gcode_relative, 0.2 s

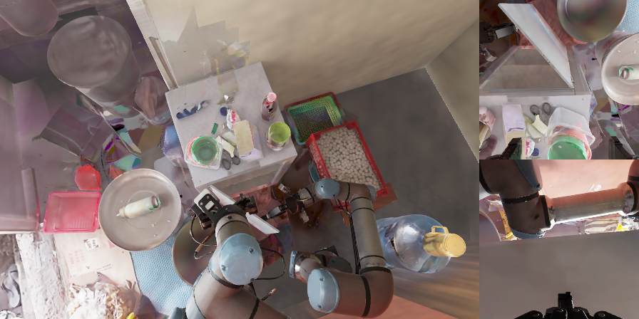R 306 18 482, -14 99 -6, 8 7 99, 0. L 368 147 908, 47 -1 -88, 2 100 0, 88. Camera 266 142 1705, 25 -9 -96, -31 -95 0

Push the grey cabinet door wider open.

T1 G91 G1 X-3.0 Y11.7 Z0.7 A0.9 B0.3 C1.7 S0.1
